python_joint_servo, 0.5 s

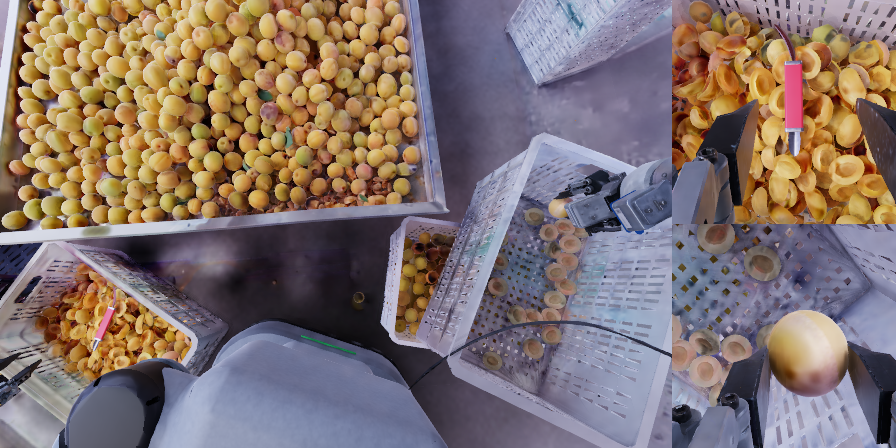R joints -92 -43 50 95 25 24 -65, 475 -352 544, 10 2 -99, 71 70 9, 39. L joints 156 -76 -102 -82 -40 -6 72, -152 638 402, 54 0 -84, 1 -100 0, 50. Camera 209 29 1146, 17 5 -98, 29 -96 0
right.servo_j([-1.605, -0.746, 0.880, 1.653, 0.439, 0.416, -1.130])
right.gripper.move(0.039)
left.servo_j([2.729, -1.321, -1.777, -1.425, -0.700, -0.105, 1.261])
left.gripper.move(0.050)

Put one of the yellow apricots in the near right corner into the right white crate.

right.servo_j([-1.709, -0.643, 0.846, 1.705, 0.281, 0.339, -0.965])
right.gripper.move(0.034)
